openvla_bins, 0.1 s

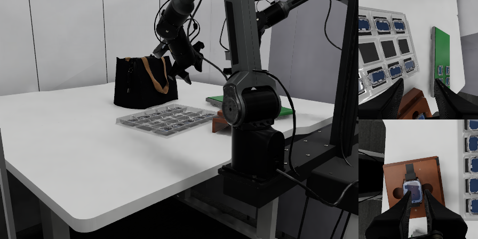R 183 -73 995, -21 98 -4, -75 -14 65, 19. L 42 -142 1043, 31 50 81, 65 -73 20, 46. Camera 302, 0 -96 -27

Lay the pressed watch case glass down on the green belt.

127 124 137 114 156 130 129 132 129 126 129 131 136 118
